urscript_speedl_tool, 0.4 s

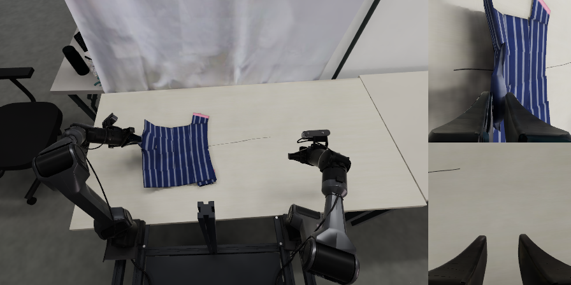R 318 762 406, 3 82 57, 100 -3 -2, 27. L -332 812 502, 62 72 31, 75 -66 3, 11. Camera 939, -2 86 51, 100 2 0

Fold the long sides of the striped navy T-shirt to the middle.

speedl(in_tool([0.012, -0.010, 0.019, 0.11, -0.09, -0.21]), a=5) # right
rq_move(207) # right
speedl(in_tool([0.005, 0.112, -0.023, 0.01, 0.01, -0.02]), a=5) # left
rq_move(255) # left
